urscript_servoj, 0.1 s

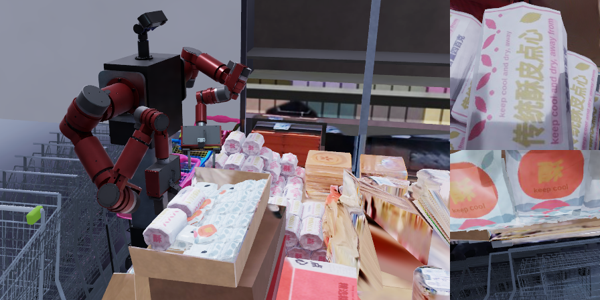R joints 141 -69 63 117 63 -141 -119, 293 -436 261, 2 1 -100, -2 -100 -1, 78. L joints -162 -114 -13 66 -51 -60 158, 304 -169 302, 26 -64 -72, -93 -38 0, 78. Camera 945 -1677 954, -32 88 -34, 94 34 0
servoj([2.4549, -1.2012, 1.1013, 2.0361, 1.0986, -2.4639, -2.0772]) # right
rq_move(0) # right
servoj([-2.8198, -1.9979, -0.2229, 1.1547, -0.8926, -1.0389, 2.7660]) # left
rq_move(0) # left

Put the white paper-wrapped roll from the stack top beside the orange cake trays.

servoj([-2.8091, -1.9974, -0.2032, 1.1455, -0.8905, -1.0177, 2.7672]) # left
rq_move(3) # left
